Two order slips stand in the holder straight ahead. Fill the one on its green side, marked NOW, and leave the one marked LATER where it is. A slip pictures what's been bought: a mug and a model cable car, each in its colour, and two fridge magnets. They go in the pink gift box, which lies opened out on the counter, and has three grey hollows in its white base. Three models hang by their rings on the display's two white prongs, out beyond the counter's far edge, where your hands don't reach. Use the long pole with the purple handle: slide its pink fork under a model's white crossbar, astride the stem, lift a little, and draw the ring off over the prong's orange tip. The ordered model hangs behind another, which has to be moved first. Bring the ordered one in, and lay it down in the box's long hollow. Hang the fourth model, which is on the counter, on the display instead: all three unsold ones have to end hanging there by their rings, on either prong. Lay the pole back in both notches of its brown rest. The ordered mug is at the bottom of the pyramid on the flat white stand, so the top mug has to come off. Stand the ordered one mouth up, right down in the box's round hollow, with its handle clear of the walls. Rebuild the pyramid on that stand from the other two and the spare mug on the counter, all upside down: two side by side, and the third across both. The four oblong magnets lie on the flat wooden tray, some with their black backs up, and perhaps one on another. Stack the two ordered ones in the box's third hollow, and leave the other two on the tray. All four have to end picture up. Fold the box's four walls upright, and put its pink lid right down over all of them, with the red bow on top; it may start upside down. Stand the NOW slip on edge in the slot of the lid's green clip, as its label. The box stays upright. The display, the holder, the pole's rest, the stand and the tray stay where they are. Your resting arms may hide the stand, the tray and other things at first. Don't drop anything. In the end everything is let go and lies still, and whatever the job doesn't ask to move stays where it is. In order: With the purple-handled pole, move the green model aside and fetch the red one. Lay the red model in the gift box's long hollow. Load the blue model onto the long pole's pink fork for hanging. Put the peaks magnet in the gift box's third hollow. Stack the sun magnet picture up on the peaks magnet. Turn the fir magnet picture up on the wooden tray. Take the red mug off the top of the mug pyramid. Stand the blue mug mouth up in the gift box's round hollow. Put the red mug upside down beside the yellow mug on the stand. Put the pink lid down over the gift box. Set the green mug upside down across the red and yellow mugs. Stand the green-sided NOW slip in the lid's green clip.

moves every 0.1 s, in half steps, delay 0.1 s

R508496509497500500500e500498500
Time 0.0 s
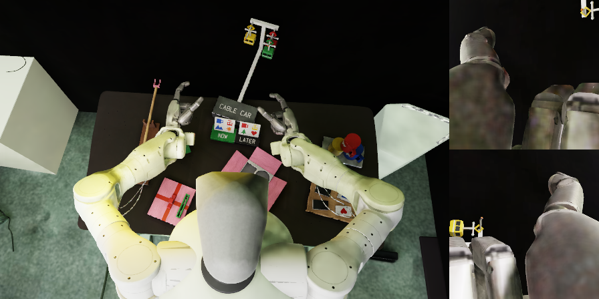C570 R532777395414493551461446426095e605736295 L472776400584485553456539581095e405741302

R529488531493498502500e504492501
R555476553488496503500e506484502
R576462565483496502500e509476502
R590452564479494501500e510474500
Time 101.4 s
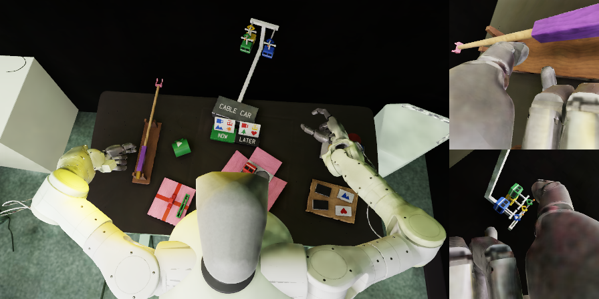C570 R575788384428552546438482423063e622728273 L407810365591522536480598493026e393715298

R512510489526472454500e502480507
R512512482526468451500e502478507
R511516473527462450500e503476505
R510520465525456449500e502476504
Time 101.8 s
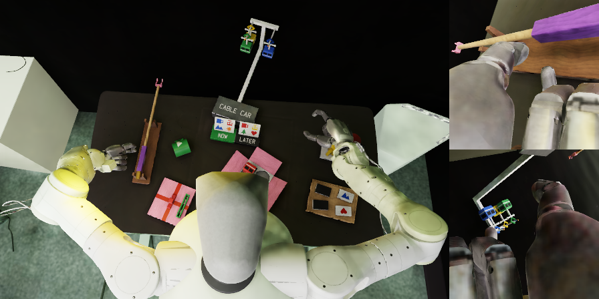C570 R578792380439567542458517411063e622724275 L407810365591522536480598493026e393715298

R513528454520454449500e503474502
R519534446519452451500e503474502
R524540437516448451500e503476500
R530544427511446450500e504476498
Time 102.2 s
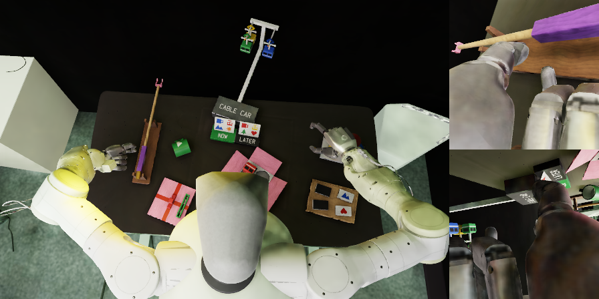C570 R582799369454582533503539408063e623718275 L407810365591522536480598493026e393715298

R541546420506446454500e502474497
R549548416501446457500e502476497
R555546411497448459500e502480494
R562544409494452462500e503480492
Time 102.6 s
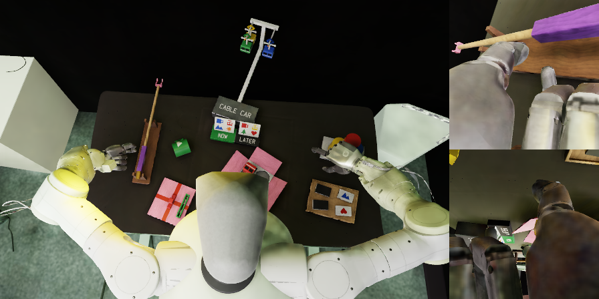C570 R592810351474594521552532421063e623714275 L407810365591522536480598493026e393715298

R566538410492456465500e503482492
R564530416491458470500e502484494
R564524423490462474500e502486494
R558520434489470478500e502488494
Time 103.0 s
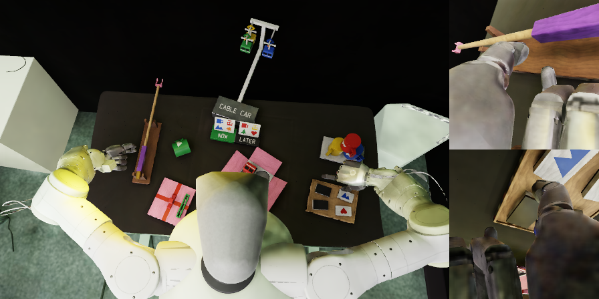C570 R606818332494599509581510442063e624710273 L407810365591522536480598493026e393715298

R548514446491476483500e501490496
R535508459493482487500e501492496
R520504478495490493500e500496497
R506500492e500500500
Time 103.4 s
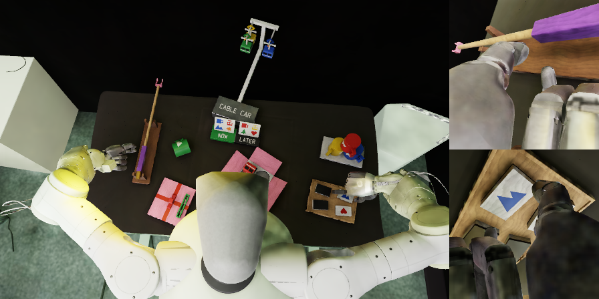C570 R615820322505600502589497455063e624708272 L407810365591522536480598493026e393715298

hold
hold
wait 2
R501504498
R500508500
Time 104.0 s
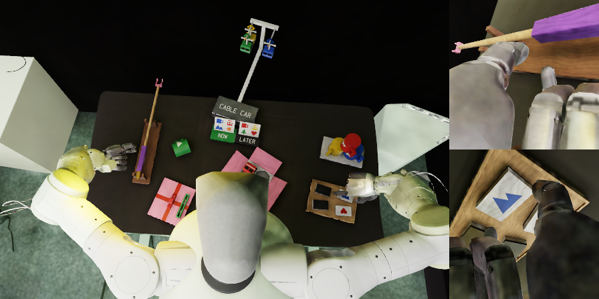C570 R616821321505600502590496456063e624708272 L407810365591522536480598493026e393715298

R500508500
R502506501
R502508501503500500500e491494521
R500508500e491492521
